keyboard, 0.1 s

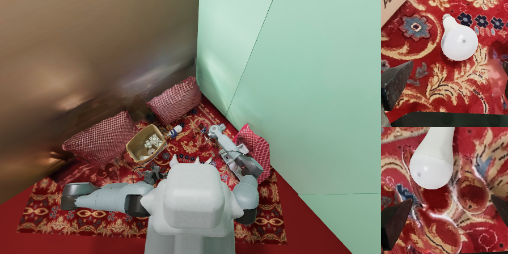R 210 1367 521, 10 95 28, 55 18 -82, 90. L -207 1311 205, 36 75 55, 93 -24 -28, 100. Camera 1464, 0 92 40, 100 0 0

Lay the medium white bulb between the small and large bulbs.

R> d2 r5 w10 e2 j1
